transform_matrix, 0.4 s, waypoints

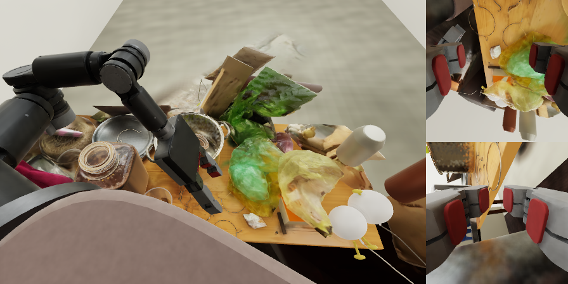R 140 4 20, 29 89 -35, -11 -33 -94, 28. L 271 132 186, 4 -49 -87, 89 41 -19, 106. Base. Head 29 56. Camera 71 39 793, 49 26 -83, 48 -88 1
right matrix: 0.950 -0.105 0.294 0.140 -0.312 -0.332 0.890 0.004 0.004 -0.937 -0.348 0.020; gripper: 0.028
left matrix: -0.453 0.891 0.042 0.271 0.767 0.413 -0.490 0.132 -0.454 -0.189 -0.870 0.186; gripper: 0.106
base: 0.000 0.000 0.000
head: 0.500 0.979

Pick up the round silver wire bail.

right matrix: 0.950 -0.104 0.294 0.140 -0.312 -0.332 0.890 0.004 0.005 -0.937 -0.348 0.020; gripper: 0.030
left matrix: -0.453 0.890 0.042 0.271 0.768 0.414 -0.489 0.132 -0.453 -0.189 -0.871 0.186
